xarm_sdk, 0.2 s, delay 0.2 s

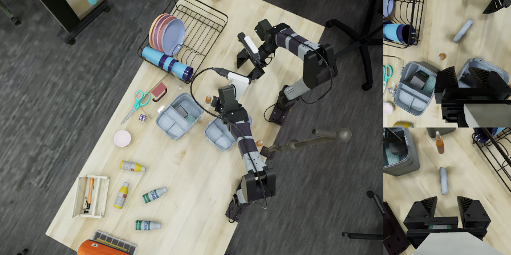R 248 -284 83, 33 55 -77, 83 -55 -4, 60. L 257 -92 131, 20 -41 -89, -98 -14 -15, 44. Camera 239 257 1244, 9 -16 -98, -90 -45 -1
right.set_servo_cartesian([247.6, -283.6, 82.6, -176.7, -39.6, 54.3])
right.set_gripper_position(547)
left.set_servo_cartesian([256.9, -91.6, 131.5, -170.5, -25.3, -85.7])
left.set_gripper_position(404)

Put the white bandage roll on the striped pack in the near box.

right.set_servo_cartesian([248.2, -266.6, 80.5, -179.4, -39.8, 59.9])
right.set_gripper_position(542)
left.set_servo_cartesian([260.5, 22.0, 164.2, -165.9, -45.8, -50.4])
left.set_gripper_position(412)
